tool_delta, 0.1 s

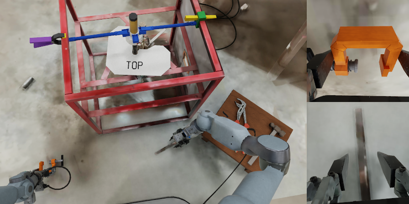R 171 1238 177, -46 85 -26, -49 0 87, 44. L -524 1236 40, -5 94 34, -99 0 -15, 82. Camera 1297, 4 94 33, 100 -5 0

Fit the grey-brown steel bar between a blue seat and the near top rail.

R503499530501500499499 L500500500500500500459
